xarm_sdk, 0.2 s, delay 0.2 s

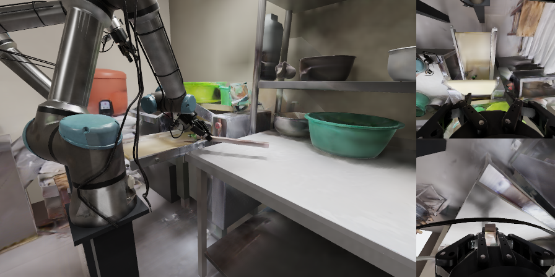R 482 -164 131, 40 -63 -67, 84 54 -1, 25. L 375 362 487, 50 0 -87, -1 100 -1, 88. Camera -78 -794 378, 63 72 -29, 75 -66 0
right.set_servo_cartesian([481.9, -164.3, 130.7, -179.1, 47.8, 123.6])
right.set_gripper_position(246)
left.set_servo_cartesian([375.2, 362.4, 487.0, -179.5, 29.8, -179.4])
left.set_gripper_position(850)

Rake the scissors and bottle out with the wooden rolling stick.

right.set_servo_cartesian([438.8, -60.4, 132.8, -179.6, 42.0, 153.3])
right.set_gripper_position(0)
